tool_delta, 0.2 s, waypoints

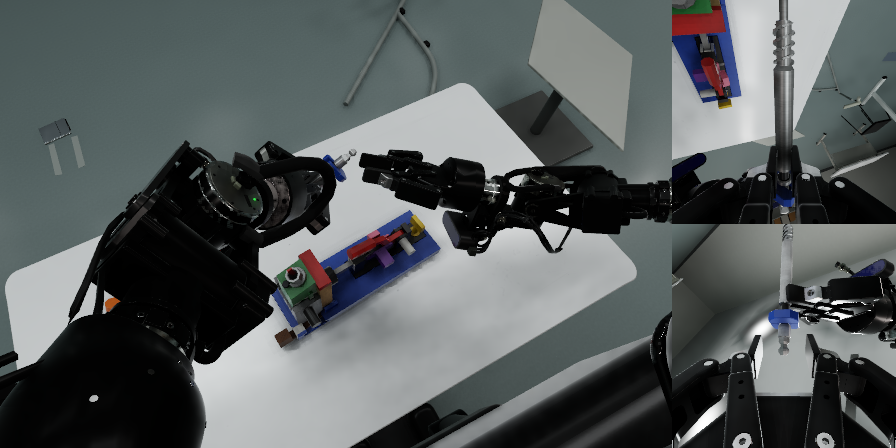R 47 538 357, -97 -22 7, 6 -52 -86, 43. L -31 543 338, 31 75 58, -59 -33 74, 14. Camera 847, 0 89 45, 100 0 0

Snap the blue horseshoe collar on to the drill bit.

R500501472500500500501 L480505491505487496486
